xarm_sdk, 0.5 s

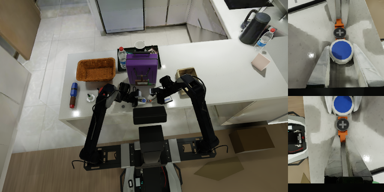R 356 -62 13, 6 62 -78, 100 -6 2, 8. L 360 4 10, -7 -87 -49, -100 9 -1, 36. Camera -141 27 1065, 46 -3 -89, -10 -100 -2
right.set_servo_cartesian([355.6, -62.3, 13.0, 178.3, -38.8, 87.5])
right.set_gripper_position(69)
left.set_servo_cartesian([359.7, 4.2, 10.2, -178.6, -60.7, -96.1])
left.set_gripper_position(306)

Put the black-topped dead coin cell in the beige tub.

right.set_servo_cartesian([355.0, -65.0, 13.7, 178.6, -38.9, 87.1])
right.set_gripper_position(307)
left.set_servo_cartesian([360.9, 5.2, 10.2, -179.7, -60.3, -94.8])
left.set_gripper_position(0)
